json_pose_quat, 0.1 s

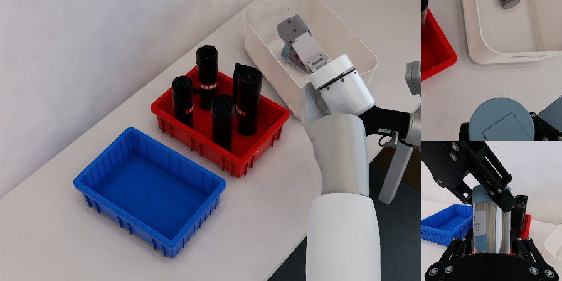R 511 -32 183, 90 43 -6, 43 -90 0, 44. L 526 -23 224, 37 -54 -76, -41 -83 39, 48. Camera 161 683 1048, 42 -47 -78, -74 -67 0
{"right": {"position": [0.511, -0.032, 0.183], "rotation": [0.152, -0.709, -0.162, -0.670], "gripper": 0.044}, "left": {"position": [0.526, -0.023, 0.224], "rotation": [0.250, 0.924, -0.157, 0.242], "gripper": 0.048}}

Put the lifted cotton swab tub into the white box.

{"right": {"position": [0.510, -0.029, 0.185], "rotation": [0.154, -0.707, -0.163, -0.670], "gripper": 0.000}, "left": {"position": [0.524, -0.024, 0.222], "rotation": [0.252, 0.925, -0.160, 0.236], "gripper": 0.066}}
